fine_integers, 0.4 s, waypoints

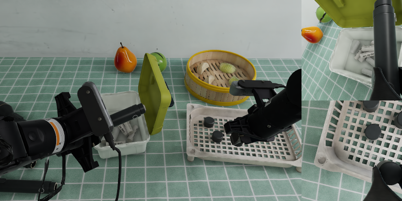R 379 -189 75, 31 20 -93, 17 -97 -15, 27. L 362 120 138, 70 -40 -60, -72 -41 -57, 21. Camera 12 30 522, 74 -3 -67, -2 -100 2
37906,-18856,7546,-29077,-2187,-4968,2674,36158,12039,13789,-21538,16402,-13485,2071

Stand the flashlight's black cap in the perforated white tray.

40574,-20550,2236,-30073,-3894,-5783,0,43363,17640,12021,-20882,15020,-7178,0
